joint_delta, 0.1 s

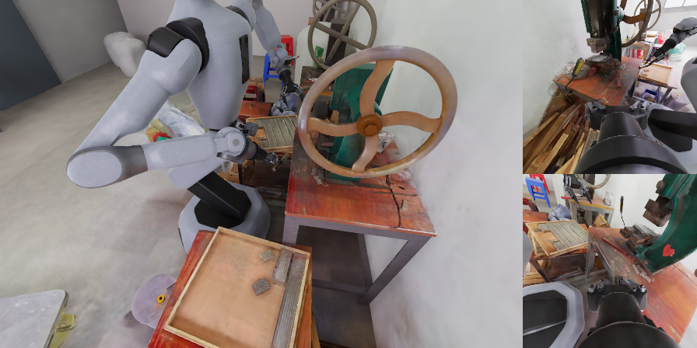R joints -84 34 0 134 -1 -28 -21, 261 -38 47, 43 62 -65, 90 -32 29, 20. L joints 21 25 72 -109 -55 -37 30, 229 374 111, 51 -64 -57, -79 -62 0, 89. Camera 430 -747 645, -24 70 -68, 94 33 0

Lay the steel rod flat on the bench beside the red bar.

R732600369455415428320480 L500500500500500500500501
